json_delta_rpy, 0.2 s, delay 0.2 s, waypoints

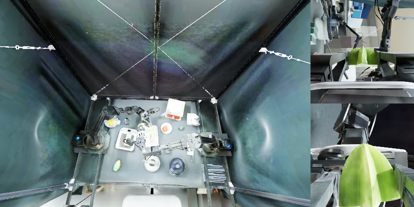R 86 96 198, 89 24 -40, 39 6 92, 42. L 97 15 163, -75 -62 21, 19 9 98, 43. Camera -218 7 1238, 44 -1 -90, 2 -100 2

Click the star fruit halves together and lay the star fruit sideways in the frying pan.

{"right": {"position": {"x": -9.6, "y": -0.6, "z": -28.3}, "rotation": {"roll": 0.4, "pitch": -0.9, "yaw": 1.5}, "grip": 0.54}, "left": {"position": {"x": -1.1, "y": 1.7, "z": 1.4}, "rotation": {"roll": 0.2, "pitch": 0.0, "yaw": 0.0}, "grip": 0.56}}
